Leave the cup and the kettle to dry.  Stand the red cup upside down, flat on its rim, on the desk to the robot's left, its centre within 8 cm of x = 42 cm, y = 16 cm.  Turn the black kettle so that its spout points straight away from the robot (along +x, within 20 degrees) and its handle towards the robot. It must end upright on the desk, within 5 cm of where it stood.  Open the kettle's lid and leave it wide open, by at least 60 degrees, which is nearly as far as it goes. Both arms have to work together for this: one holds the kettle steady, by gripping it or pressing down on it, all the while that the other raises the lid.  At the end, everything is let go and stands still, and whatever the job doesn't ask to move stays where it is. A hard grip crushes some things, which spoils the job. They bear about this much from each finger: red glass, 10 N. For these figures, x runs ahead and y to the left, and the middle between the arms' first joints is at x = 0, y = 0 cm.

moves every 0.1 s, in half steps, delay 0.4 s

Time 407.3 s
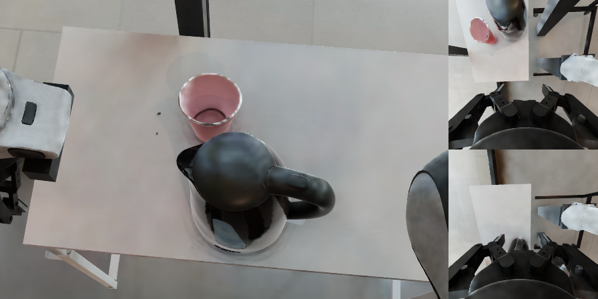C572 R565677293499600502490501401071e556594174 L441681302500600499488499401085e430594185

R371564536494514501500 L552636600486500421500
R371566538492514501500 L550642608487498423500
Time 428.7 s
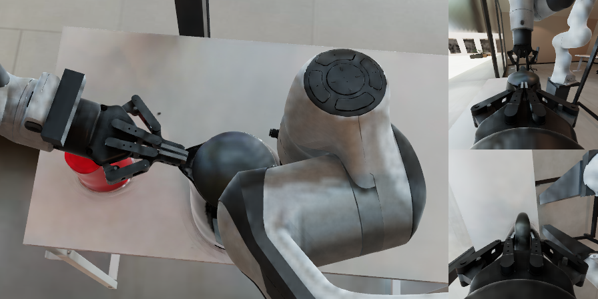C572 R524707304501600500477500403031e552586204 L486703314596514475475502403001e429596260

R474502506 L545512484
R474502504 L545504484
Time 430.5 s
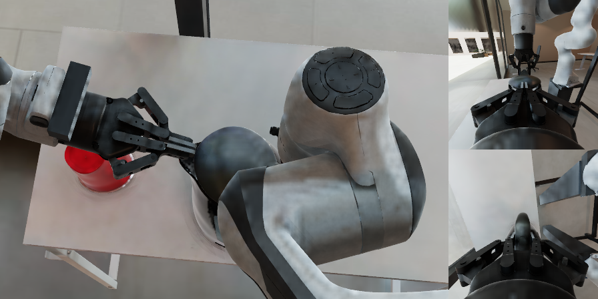C572 R525707305502600500475501403032e551586205 L488698315596517477476503403001e430593255

R470502503 L542482478491500495499
R470502503 L542482478491500495499
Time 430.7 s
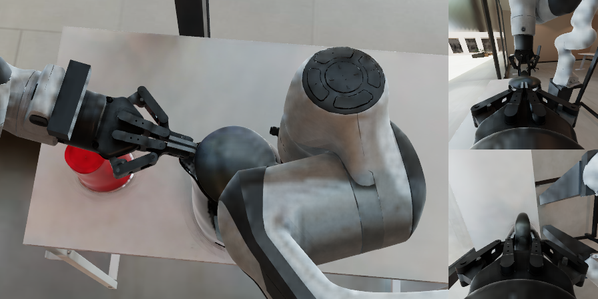C572 R525707305502600500475501403032e551586205 L488697315596517477477503403001e430593254

R470502503 L542482478491500495499
R470502503 L542482478491500495499
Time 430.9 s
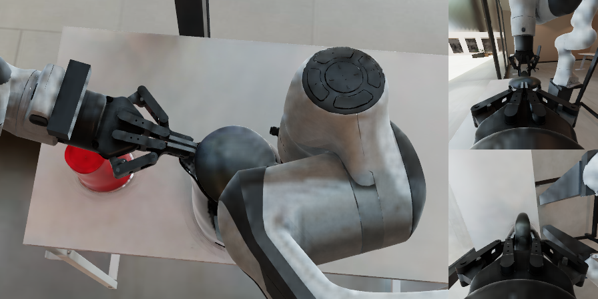C572 R525707305502600500475501403032e551586205 L488697315596517477477503403001e430593254

R474502502 L532484481491500495499
R476502502 L524484482491500495499
R484502500 L507488485491500495499
R490502499 L489490491491500495499
R492502499 L483500492491500495499
R496502496 L477514494492500497499
R496502496 L481532494494500497499
R496502496 L487548491494502497499
R496502496 L495548488494502497499
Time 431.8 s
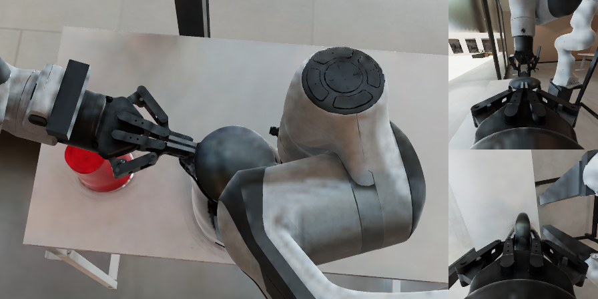C572 R525707305502600500475501403032e551586205 L488696315596516477477503403001e430593254

R496502496 L501546490494502499499
R496502496 L513530491
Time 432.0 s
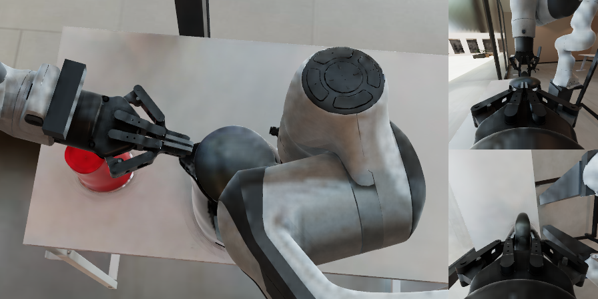C572 R525707305502600500475501403032e551586205 L486697315596516479478503402001e430593254

R496502496 L525514492
R496502496 L533498493
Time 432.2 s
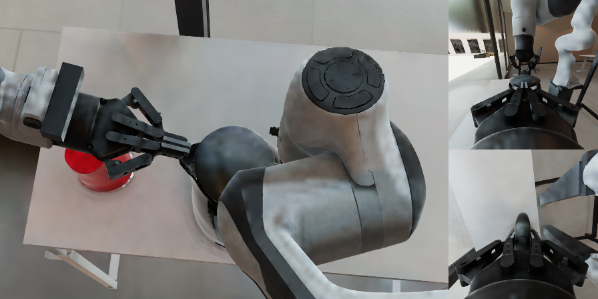C572 R525707305502600500475501403032e551586205 L486699314597515479478502402001e429594256

R496502496 L537486492
R496502496 L539472492
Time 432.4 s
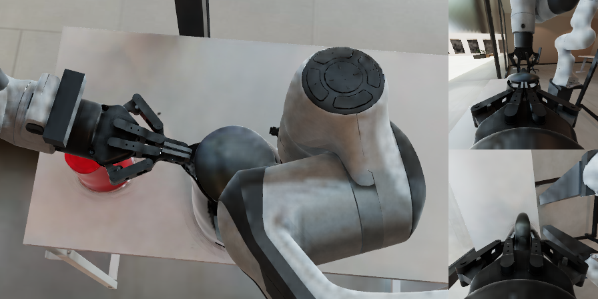C572 R525707305502600500475501403032e551586205 L486702313597514478478501402001e429595258

R494502497 L543456492
R492502497 L549446489
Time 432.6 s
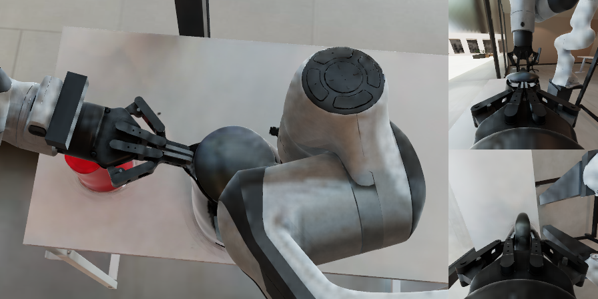C572 R525707305502600500476501403032e552586205 L487702313596514477477501403001e429595258

R491502495 L553438487
R489502495 L557438485
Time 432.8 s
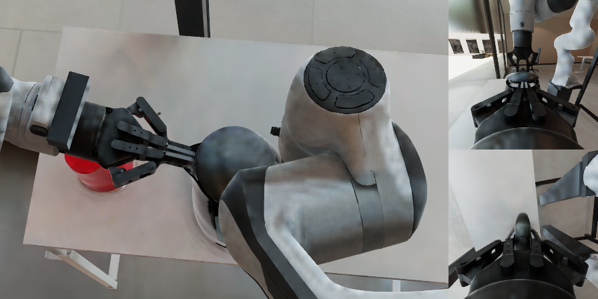C572 R525707305502600500476501403032e552586205 L487701313596514477477501403001e429595258

R487502495 L558442480494496499499
R487502495 L550460481494496499499
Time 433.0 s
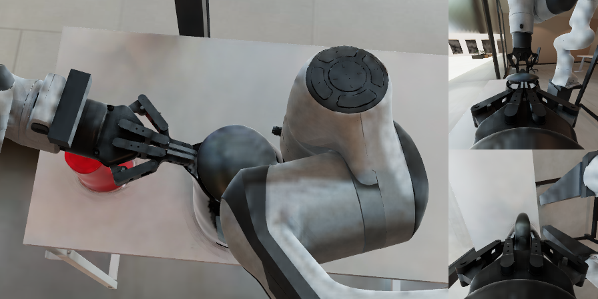C572 R526707305502600500476501403032e552586205 L488699313596515476476502403001e430594256

R487502495 L548468479494496499499
R487502495 L546476480492496499499
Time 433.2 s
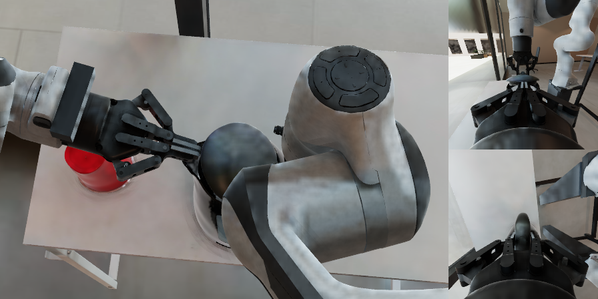C572 R526707305501600500476500403032e552586205 L490695313596515476475503403001e431593253

R487502495 L542482480492496501499
R487502495 L540484480492496501499
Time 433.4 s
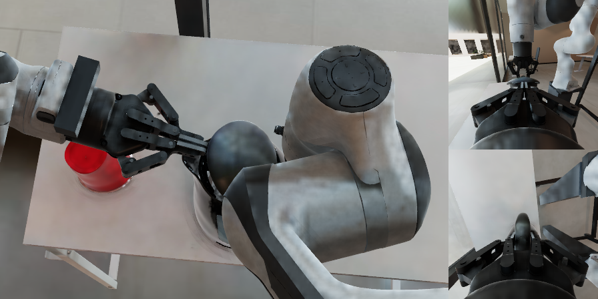C572 R526707305501600500476500403032e552586205 L493690313596515476475503403001e432591250

R487502495 L538488480492496501499
R487502495 L536490480492496501499
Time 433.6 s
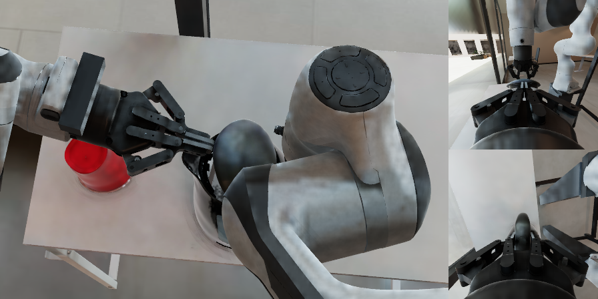C572 R526707305501600500476500403032e552586205 L495688313596515476475504403001e432591248

R487502495 L532494481494494501499
R487502495 L532494481494494503499
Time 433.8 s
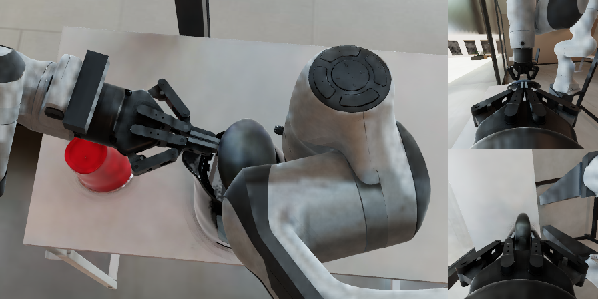C572 R526707305501600500476500403032e552586205 L496687313596514476475503403001e433590247

R487502495 L530496481494494503499
R487502495 L525498484492494503499
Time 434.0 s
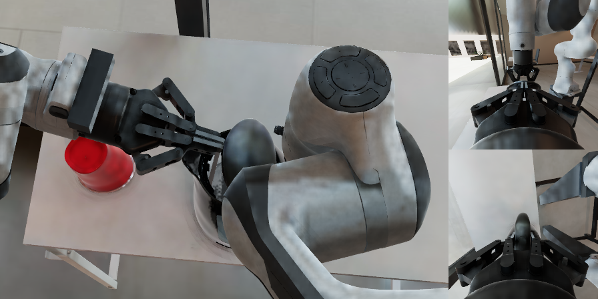C572 R526707305501600500476500403032e552586205 L498685312596514475475503403001e433590246

R489502495 L521502486492494505499
R491502495 L515504489494494505499
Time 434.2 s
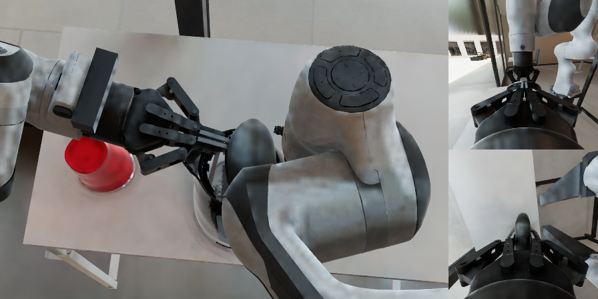C572 R526707305501600500476501403032e552586205 L499685312596513475475504403001e433590245

R493502495 L513504489494494503499
R493502495 L513502489494494503499
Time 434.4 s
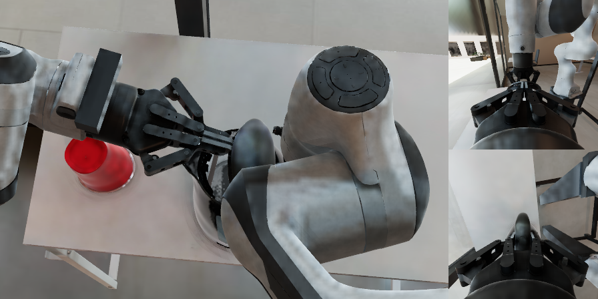C572 R525707305501600500477501403032e552586205 L500684311596513475474503403001e434589245

R493502495 L511500489494494503499
R493502495 L511500489494494503499
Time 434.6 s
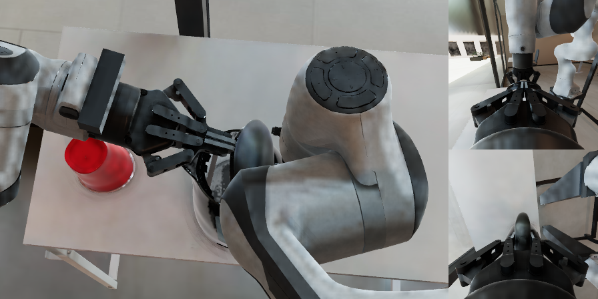C572 R525707305501600500477501403032e552586205 L501684311596514475474503403001e434589244

R493502495 L511500491494494503499
R493502495 L499498492494494503499
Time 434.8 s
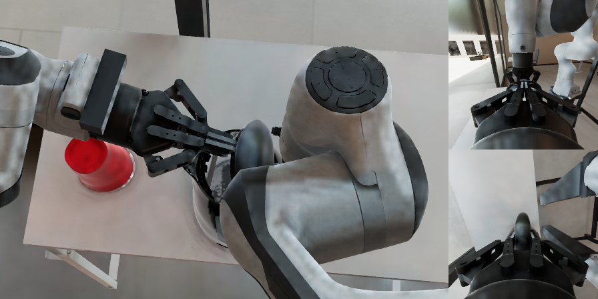C572 R525707305501600500477501403032e552586205 L501685311596514475475503403001e434589244

R493502495 L489496495494494503499
R493500495 L462494502494494503499
R493500495 L434490508494494503499
R493498495 L411486511494496503499
R493498495500502502490 L398482510494498501499
R493496495 L418480508
R491496489500510502490 L420482508
